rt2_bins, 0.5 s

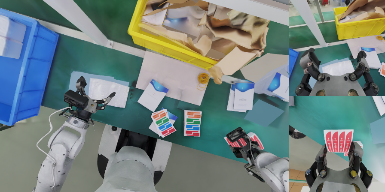R 242 -447 83, 1 0 -100, 76 -65 1, 72. L 349 237 207, 94 -16 -29, -17 -98 -1, 120. Camera 408 65 782, -10 -1 -100, 28 -96 -1

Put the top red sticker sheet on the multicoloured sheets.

0 125 174 126 128 128 128 112 128 128 128 128 128 128 0
